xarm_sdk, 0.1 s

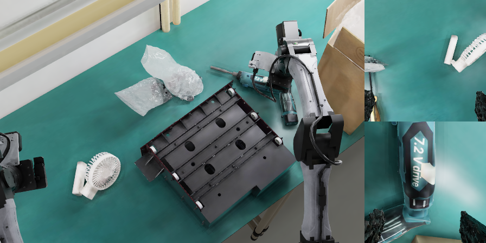R 538 -364 86, 26 -6 -96, 84 -47 26, 71. L 275 358 293, 43 0 -90, 1 -100 0, 94. Camera -138 58 1273, 44 -8 -90, -18 -98 0
right.set_servo_cartesian([537.9, -364.5, 86.3, 165.0, -4.5, 61.8])
right.set_gripper_position(644)
left.set_servo_cartesian([274.9, 358.3, 292.9, -179.9, -25.3, 0.2])
left.set_gripper_position(850)

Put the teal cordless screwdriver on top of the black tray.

right.set_servo_cartesian([536.9, -365.1, 85.6, 165.1, -4.6, 61.8])
right.set_gripper_position(631)
